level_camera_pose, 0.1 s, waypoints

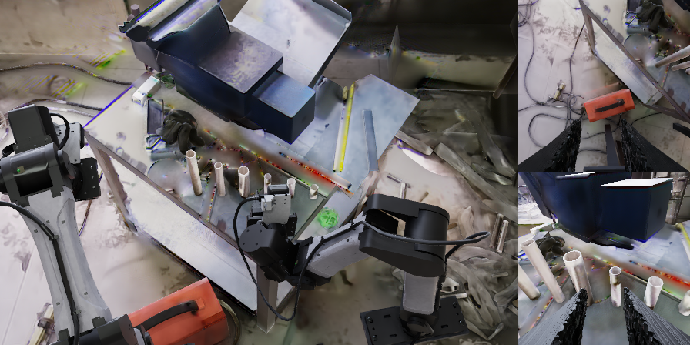R 11 1000 552, -12 21 97, 99 10 11, 35. L -318 806 469, -8 89 45, 99 1 16, 37. Camera 1106, 0 85 52, 100 0 0
R503750388488521597599510511035 L420701367492589545599501516037

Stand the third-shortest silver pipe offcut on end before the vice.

R504742387485517597598517512036 L421702367493590544599500515038
